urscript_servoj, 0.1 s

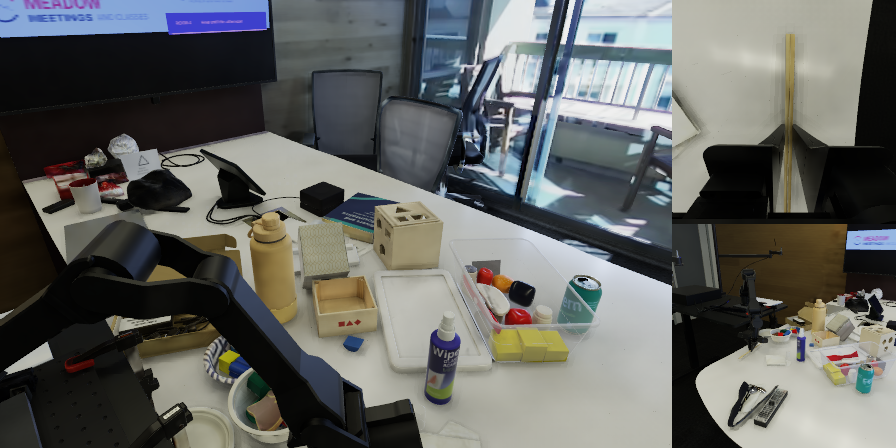R joints -40 146 85 -16 14 43, 328 -326 24, 1 -32 -95, -100 -9 2, 6. Camera 126 -509 638, 59 66 -46, 74 -67 -1
servoj([-0.6943, 2.5568, 1.4881, -0.2854, 0.2370, 0.7531])
rq_move(237)

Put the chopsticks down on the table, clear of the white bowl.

servoj([-0.6934, 2.5682, 1.4898, -0.2784, 0.2372, 0.7615])
rq_move(248)
